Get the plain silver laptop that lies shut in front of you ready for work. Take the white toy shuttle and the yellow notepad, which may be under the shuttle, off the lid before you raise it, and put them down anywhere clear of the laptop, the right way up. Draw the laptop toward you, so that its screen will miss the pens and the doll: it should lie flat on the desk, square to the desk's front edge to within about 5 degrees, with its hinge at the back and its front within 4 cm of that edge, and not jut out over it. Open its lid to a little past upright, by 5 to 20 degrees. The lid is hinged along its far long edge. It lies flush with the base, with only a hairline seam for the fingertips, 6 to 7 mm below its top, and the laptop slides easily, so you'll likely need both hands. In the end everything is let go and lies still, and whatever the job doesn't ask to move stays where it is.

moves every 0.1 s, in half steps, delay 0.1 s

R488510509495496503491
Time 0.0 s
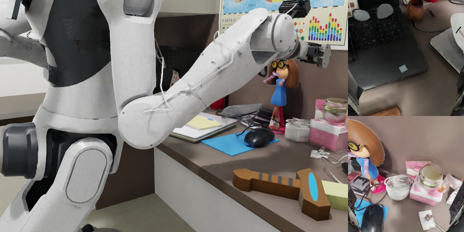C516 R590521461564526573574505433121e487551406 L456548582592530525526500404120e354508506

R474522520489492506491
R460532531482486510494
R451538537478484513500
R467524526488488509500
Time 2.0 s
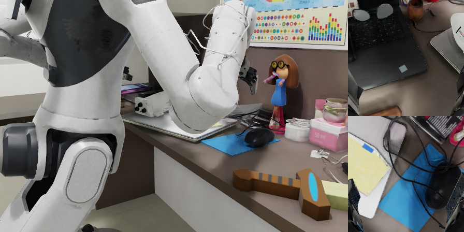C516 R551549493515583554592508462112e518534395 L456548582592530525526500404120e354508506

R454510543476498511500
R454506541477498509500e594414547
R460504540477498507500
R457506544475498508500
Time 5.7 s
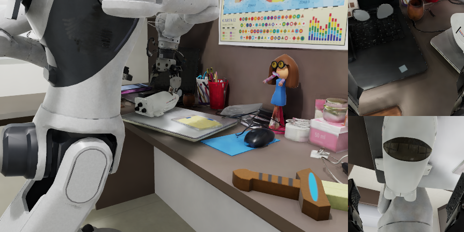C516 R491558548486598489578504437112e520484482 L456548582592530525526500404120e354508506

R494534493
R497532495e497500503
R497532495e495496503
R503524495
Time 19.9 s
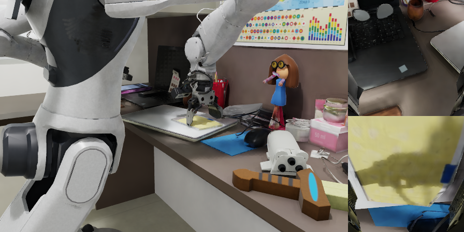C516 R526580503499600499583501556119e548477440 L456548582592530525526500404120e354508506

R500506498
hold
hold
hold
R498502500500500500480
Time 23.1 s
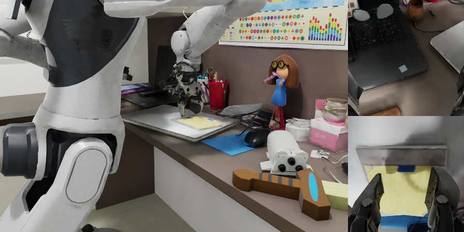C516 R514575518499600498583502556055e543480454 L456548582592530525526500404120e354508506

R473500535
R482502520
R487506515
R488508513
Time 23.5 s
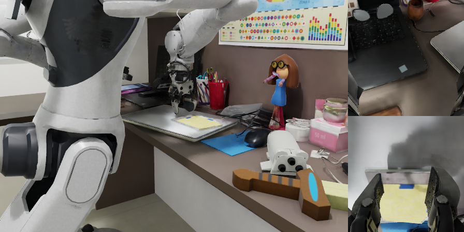C516 R509575524499600499583502556055e540481461 L456548582592530525526500404120e354508506

R487508513
R488508513
R488508511
R492506508
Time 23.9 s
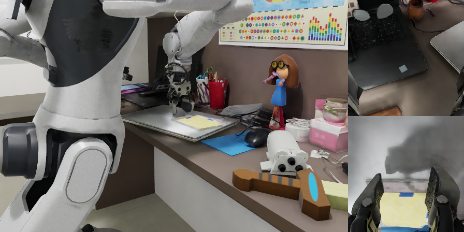C516 R507577527499600499583502556055e538483463 L456548582592530525526500404120e354508506

R495508503
R498512500
R498512500
R500506500
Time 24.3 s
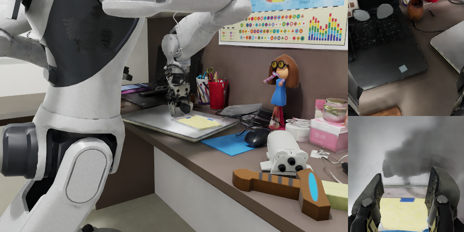C516 R506578528498600499583502556055e537484464 L456548582592530525526500404120e354508506

hold
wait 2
R506502490500496500500
R515502482500492500500
R519500473500486498500
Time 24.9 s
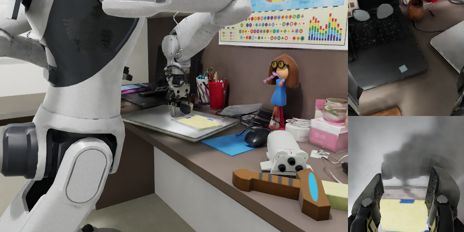C516 R507579527498600499582502558055e538484463 L456548582592530525526500404120e354508506

R520500469500484498500
R524500460500486500500
R525502458498492500500
R521502467498496498500
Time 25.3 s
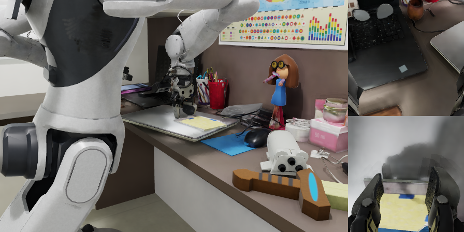C516 R510578521499600499576501565055e541482459 L456548582592530525526500404120e354508506

R517504474498496498500
R517504474498496500500
R517504474498496500500e513506475
R515504476e511508477
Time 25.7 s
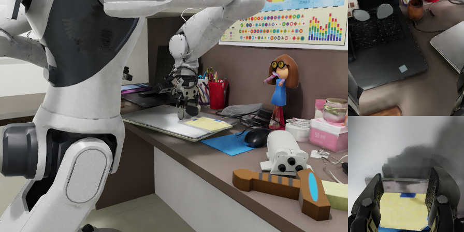C516 R513578518499600499574501568055e543480455 L456548582592530525526500404120e354508506

R510506479498498498500
R510506479
R511506477498496500500
R513506477
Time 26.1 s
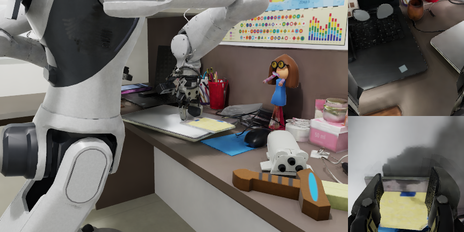C516 R515578515499600500573501569055e544481452 L456548582592530525526500404120e354508506

R510506481
R507506486
R506506489
R506506490
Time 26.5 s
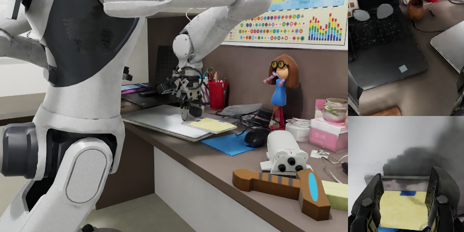C516 R516578514498600500572501570055e545480450 L456548582592530525526500404120e354508506

R504506491
R504506491
R504506491
R504506491
R504506491
R504506491
R504506491
R504506491
R504506491
R504506491
R507506486490500490500
R513508483481500480500
R515508482478500476500
R518508480478500476500
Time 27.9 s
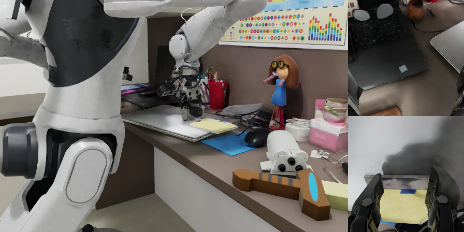C516 R516578513505600495572501570055e544480453 L456548582592530525526500404120e354508506

R520508477485500487500
R520508477493500495500e495478507
R520508477e498474502
R520508477495500495500
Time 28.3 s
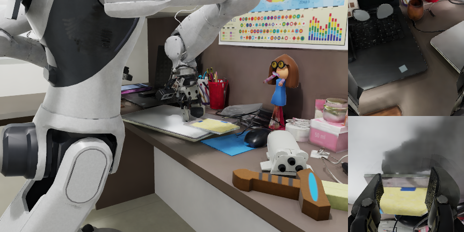C516 R518578511513598487571500570055e541478459 L456548582592530525526500404120e354508506

R509500486498502500500
R501490494501502504500
R516478480506502509540
R530470469511504512540
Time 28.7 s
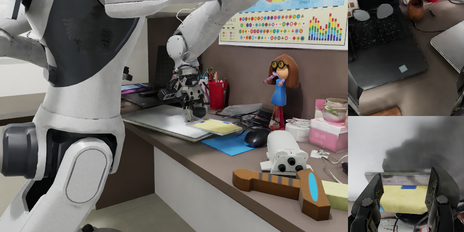C516 R519577509511599487572501570061e542475456 L456548582592530525526500404120e354508506

R550470458510506510540
R551474454510504510534
R540480460508504507522
R539488463505504505511
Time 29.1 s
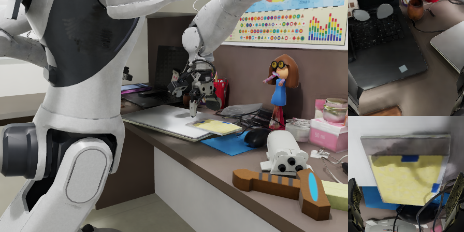C516 R527572502504600494573501568109e547471442 L456548582592530525526500404120e354508506

R537492463
R539494465503504503500
R529494473
R517498484
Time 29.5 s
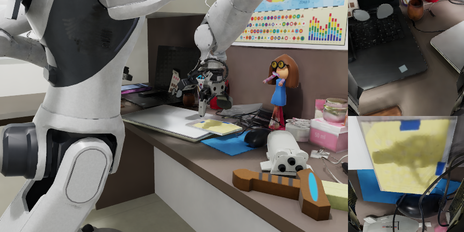C516 R535570495501600497574502567119e549469430 L456548582592530525526500404120e354508506

R512498487e503508477
R512498487502500502500e502510473
R513498487
R510498488
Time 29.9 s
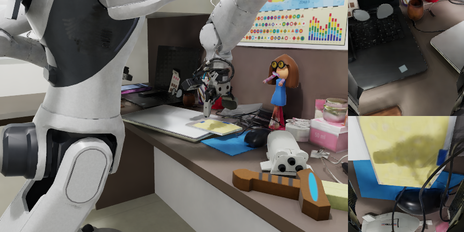C516 R538570492500600498575501566119e550470425 L456548582592530525526500404120e354508506

R510498490
R512498489500500502500
R512498489
R510498492
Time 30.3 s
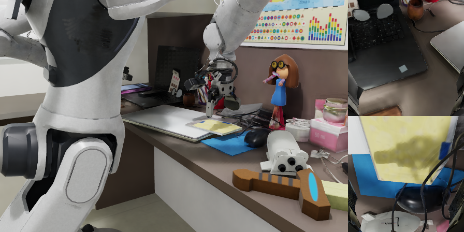C516 R540569490499600498575502567119e550470422 L456548582592530525526500404120e354508506

R505498495
hold
hold
hold
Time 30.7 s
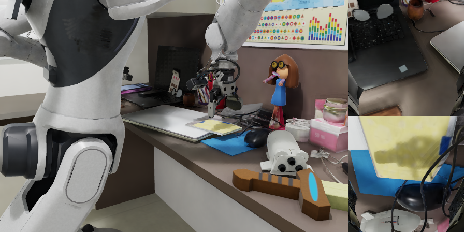C516 R541569489499600498575502566119e550470421 L456548582592530525526500404120e354508506

hold
R504520501500498500500
R509538502
R504534499500498502500
R500528500
R500526500
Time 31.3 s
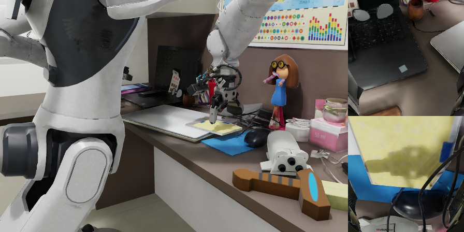C516 R542574489499600499574501568119e550473422 L456548582592530525526500404120e354508506

R500528500
R500522500
R500518500
R500516500
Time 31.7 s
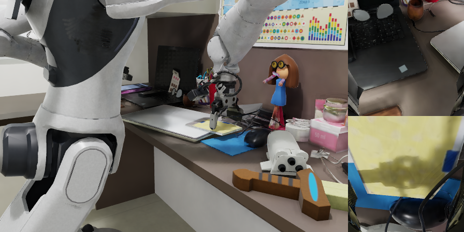C516 R542578489499600499574502568119e550475423 L456548582592530525526500404120e354508506

R500516500
R500516500
R500514500
R498508500
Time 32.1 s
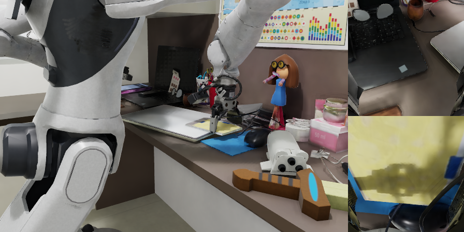C516 R542582489499600499574502568119e550477424 L456548582592530525526500404120e354508506

Re500512498
Re500510498
hold
hold
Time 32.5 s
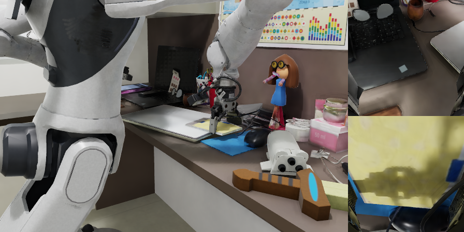C516 R542582489499600499574502568119e551478424 L456548582592530525526500404120e354508506

hold
R500500500500500500477
R500500500500500500477
R500500500500500500484
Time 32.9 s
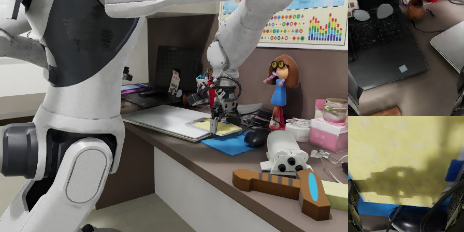C516 R542582489499600499574502568113e551478424 L456548582592530525526500404120e354508506

R500502500500500500484
R500502500500500500484
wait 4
R500492500
R500484500
R496476491
R492474481500502500488
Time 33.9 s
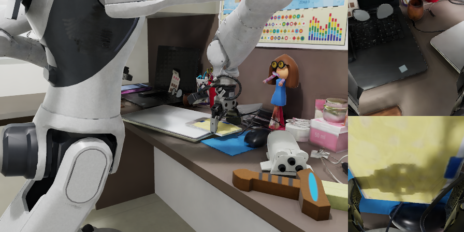C516 R542581489499600499574502568107e550477422 L456548582592530525526500404120e354508506

R483480459500506500493
R475488440500508500500
R479494451
R500500500
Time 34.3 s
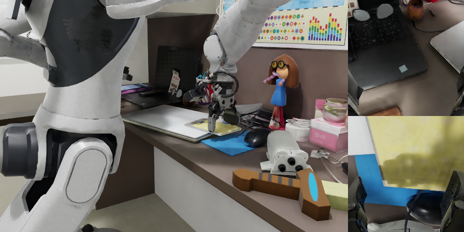C516 R539578482499600499576501565098e550475416 L456548582592530525526500404120e354508506

R500500500
R494500493
R494500491
hold
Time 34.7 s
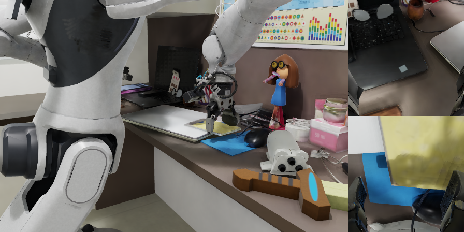C516 R538578479498600499576502565098e550475414 L456548582592530525526500404120e354508506

hold
R501488496507494496462
R502478491517488494462
R498472482525484492474
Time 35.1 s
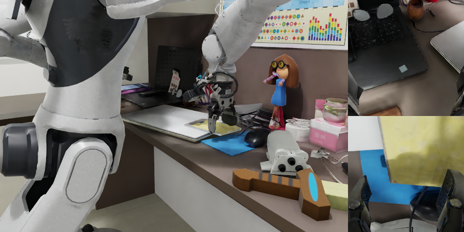C516 R538576479501600503574498567077e549475410 L456548582592530525526500404120e354508506

R500468480528482490492
R495476479530482489467
R496484480530482489467
R493494479529482492478
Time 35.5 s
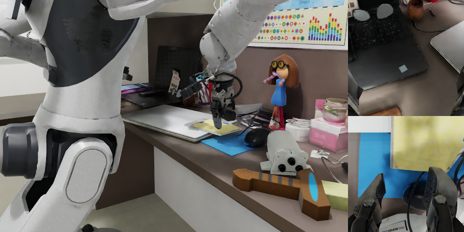C516 R539571476507597524563477574042e543476391 L456548582592530525526500404120e354508506

R496496482529482492494
R496500480528482490500
R496500480528482490500
R494500481529482492500
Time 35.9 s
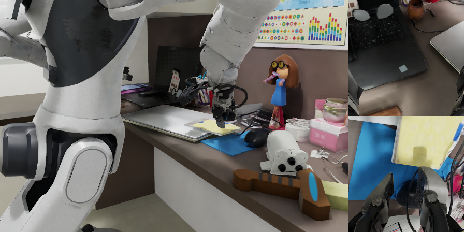C516 R538570472510588546549456575028e530482373 L456548582592530525526500404120e354508506

R498500482529482492500
R500500482529484492500
R502502479528484490500
R500502480528484490500
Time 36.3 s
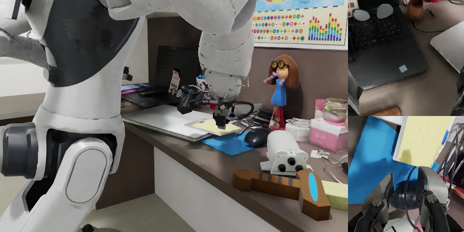C516 R538569469508575565533436570028e515488361 L456548582592530525526500404120e354508506

R499504478528484490500
R500510484528482490500e493494495
R499518486526482490500e523488509
R496526493523482493500
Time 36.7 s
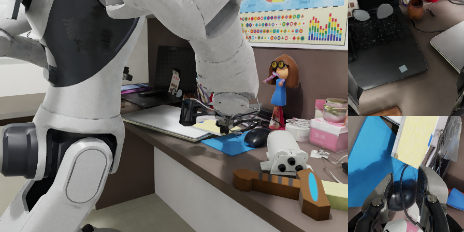C516 R538569467505558581519419556028e509489358 L456548582592530525526500404120e354508506

R495530497517486494500
R496528501511490495500
R496522501509492496500
R497518503509492496500
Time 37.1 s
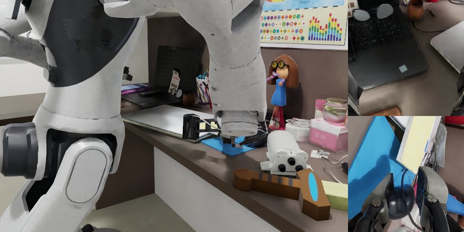C516 R538574467500547589510412546028e518487363 L456548582592530525526500404120e354508506

R497518503509490496500
R497518503510490498500
R498518500508494498500
R498512498
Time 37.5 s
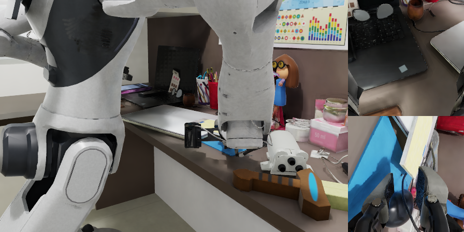C516 R538576467495539592504408539028e526488369 L456548582592530525526500404120e354508506

R496506499
hold
hold
R499504515
R498506527
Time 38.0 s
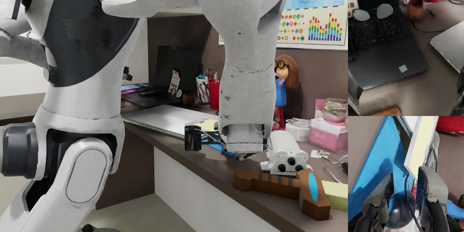C516 R538578467495539592504408539028e528488371 L456548582592530525526500404120e354508506

R496504521
R498500519
R498500521
R499498523
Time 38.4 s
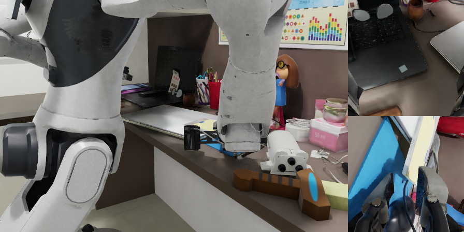C516 R537578471495539592504408539028e531489374 L456548582592530525526500404120e354508506

R498500519
R498500517
R498500511
R498498511
